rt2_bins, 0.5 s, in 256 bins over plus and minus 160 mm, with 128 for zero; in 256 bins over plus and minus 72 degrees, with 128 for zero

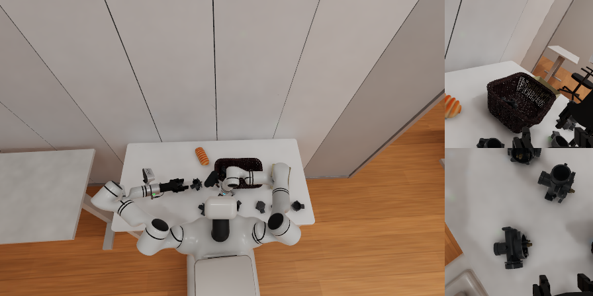R 270 -11 129, 8 19 -98, 83 -55 -4, 46. L 322 180 221, 29 -88 -37, -79 -44 43, 62. Camera -190 -2 1444, 51 -3 -86, -5 -100 0

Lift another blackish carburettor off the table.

0 98 146 107 132 130 131 66 125 134 125 120 146 137 0
